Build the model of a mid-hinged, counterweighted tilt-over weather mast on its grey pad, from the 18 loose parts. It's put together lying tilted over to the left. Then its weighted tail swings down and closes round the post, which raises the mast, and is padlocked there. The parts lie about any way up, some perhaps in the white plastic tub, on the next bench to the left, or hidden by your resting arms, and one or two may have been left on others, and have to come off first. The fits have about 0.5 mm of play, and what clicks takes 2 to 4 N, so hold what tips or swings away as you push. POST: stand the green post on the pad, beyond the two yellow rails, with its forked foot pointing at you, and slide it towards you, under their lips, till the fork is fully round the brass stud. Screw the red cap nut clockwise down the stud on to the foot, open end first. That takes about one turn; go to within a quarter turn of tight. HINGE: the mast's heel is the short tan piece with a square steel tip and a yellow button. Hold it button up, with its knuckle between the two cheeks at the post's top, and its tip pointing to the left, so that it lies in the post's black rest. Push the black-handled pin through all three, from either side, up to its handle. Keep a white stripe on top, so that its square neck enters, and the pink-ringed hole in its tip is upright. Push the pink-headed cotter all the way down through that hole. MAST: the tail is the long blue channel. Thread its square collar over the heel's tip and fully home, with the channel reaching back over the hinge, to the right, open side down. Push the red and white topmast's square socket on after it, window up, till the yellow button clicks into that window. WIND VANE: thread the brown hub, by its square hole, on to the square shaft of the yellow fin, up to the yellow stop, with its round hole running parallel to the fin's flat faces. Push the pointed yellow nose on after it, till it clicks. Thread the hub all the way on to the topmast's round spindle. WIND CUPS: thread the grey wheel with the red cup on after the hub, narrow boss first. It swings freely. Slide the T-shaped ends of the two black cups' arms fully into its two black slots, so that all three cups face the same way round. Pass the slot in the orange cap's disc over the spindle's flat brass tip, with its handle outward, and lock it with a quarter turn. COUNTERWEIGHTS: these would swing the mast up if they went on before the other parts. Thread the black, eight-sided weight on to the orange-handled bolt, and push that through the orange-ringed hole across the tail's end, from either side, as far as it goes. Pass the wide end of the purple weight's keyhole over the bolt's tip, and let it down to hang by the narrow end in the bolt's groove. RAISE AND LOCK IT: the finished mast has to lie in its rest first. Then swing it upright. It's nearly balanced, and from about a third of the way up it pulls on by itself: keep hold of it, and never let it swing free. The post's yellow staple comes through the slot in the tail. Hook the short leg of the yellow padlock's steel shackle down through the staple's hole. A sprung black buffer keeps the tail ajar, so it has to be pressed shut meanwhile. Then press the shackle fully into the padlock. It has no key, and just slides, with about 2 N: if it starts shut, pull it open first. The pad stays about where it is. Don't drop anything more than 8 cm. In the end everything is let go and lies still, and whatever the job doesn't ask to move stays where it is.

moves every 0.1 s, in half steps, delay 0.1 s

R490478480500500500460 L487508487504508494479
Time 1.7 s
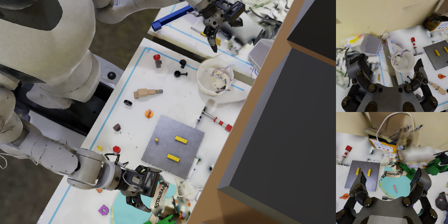C573 R494749259578558478472502404121e379745302 L556741388561555443432500426121e447740427

R483458462500500500460 L474514471504514487479
R489462465497502499460 L478514478503510492487
R487464466497502499460 L476516479503512492500e475496526
R481458458500502500464 L471516470506516486500e470494538
R479448446499504498479 L463524467509518487500
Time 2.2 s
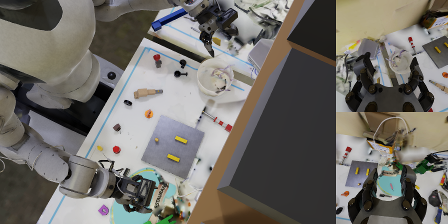C573 R490741251577559478471503404049e381744296 L551744381561550438425511435101e441740431

R480450443498510501493e505488448 L461522464506518486500
R478454439499516503500e502486443 L463522463506518486500e473488545
R479458441498514501500 L464522464507518487500e481484556
R482476446501522502500 L458528461512522483500
R485494447503532505500e507488465 L451528453510524479500
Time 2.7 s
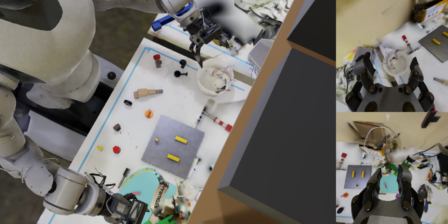C573 R485732238574561470460503408042e384742287 L543749373557546432419525447101e435737439

R494500471502520504500e494486465 L463522467505518488500e493484544
R495516482501518506500 L466522468505518488500e503480550
R492534479504528507500 L459526458508522480500
R497526490503518505500 L464524469507516487500
R499542498504518503500e491500500 L464524469508516489500
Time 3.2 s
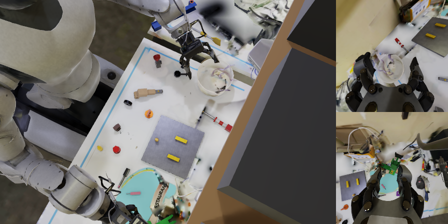C573 R482735231562564455440502420042e384741283 L534754363552541425416541464101e433734448

R494562496504528504500e489502510 L460526460509522482500
R494554501504516507500 L466524468505518488500e511488526
R497550508504514504500 L471520474504514491500e513490521
R494564505503522505500 L469520469506516486500
R496574513505520506500 L464522464506518486500
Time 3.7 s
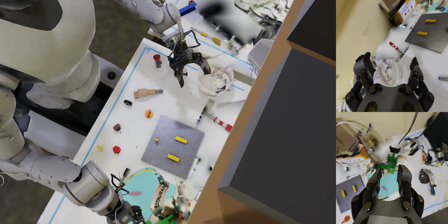C573 R481746229550567445426502433042e384742286 L526758355546539420418553479101e435732453

R495574516504518504500 L465522466506518486500
R494576514504518504500 L466520463507518483500
R496578518505518506500 L467520465506518486500
R495570516504516504500 L461522459507522483500
R496564518504514503500 L456526453509524478500
